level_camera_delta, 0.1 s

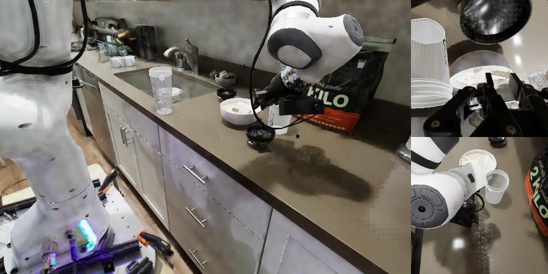R 177 289 692, -33 72 61, -93 -14 -34, 29. Camera 415, 0 51 86, 100 0 0

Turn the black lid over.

R553521485522486495498
